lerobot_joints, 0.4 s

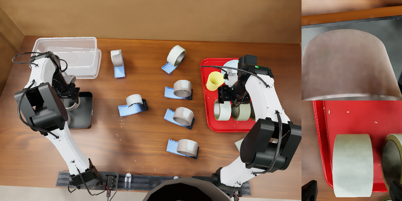R joints -9 103 82 -65 0 -11, 342 -301 133, 6 -1 -100, 2 -100 1, 72. L joints 25 128 102 -78 -6 22, 335 415 71, -25 -1 -97, 3 -100 0, 80. Camera 0 13 908, 39 2 -92, 5 -100 0
{"right_j1.pos": -9.2, "right_j2.pos": 102.8, "right_j3.pos": 81.9, "right_j4.pos": -64.6, "right_j5.pos": 0.5, "right_j6.pos": -10.6, "right_grip.pos": 77, "left_j1.pos": 24.9, "left_j2.pos": 128.4, "left_j3.pos": 102.3, "left_j4.pos": -77.6, "left_j5.pos": -5.7, "left_j6.pos": 22.3, "left_grip.pos": 86}

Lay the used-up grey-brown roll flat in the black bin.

{"right_j1.pos": -9.4, "right_j2.pos": 104.7, "right_j3.pos": 78.3, "right_j4.pos": -63.1, "right_j5.pos": 0.7, "right_j6.pos": -11.3, "right_grip.pos": 78, "left_j1.pos": 26.0, "left_j2.pos": 131.6, "left_j3.pos": 102.4, "left_j4.pos": -76.7, "left_j5.pos": -6.6, "left_j6.pos": 24.1, "left_grip.pos": 43}
